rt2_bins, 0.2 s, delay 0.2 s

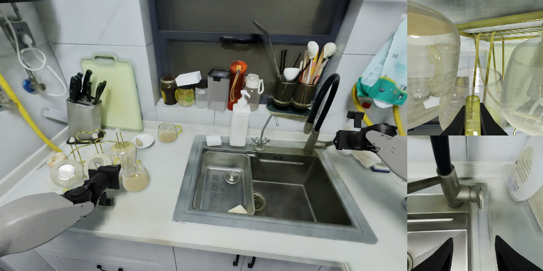R 778 -472 161, 75 -13 -65, -15 -99 3, 43. L 693 389 94, 95 -9 -29, 10 99 2, 14. Base. Camera 152 62 637, 81 0 -59, 1 -100 1

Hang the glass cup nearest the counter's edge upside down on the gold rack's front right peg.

0 128 128 128 128 128 128 131 129 128 131 128 127 128 182 128 128 128
